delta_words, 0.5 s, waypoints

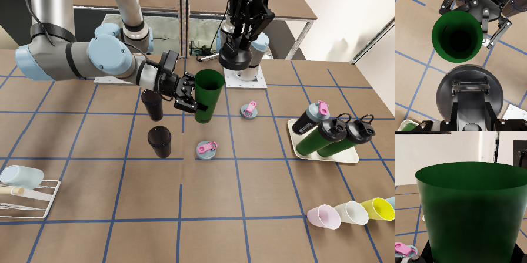R 62 418 365, 95 28 -16, -17 0 -99, 76. L 126 248 422, 0 100 0, -45 0 89, 31. Camera 709, 5 86 50, 100 -6 0

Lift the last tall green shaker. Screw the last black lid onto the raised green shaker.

R right 29 away 36 ccw 6 tipright 1 close 41 L right 0 close 31
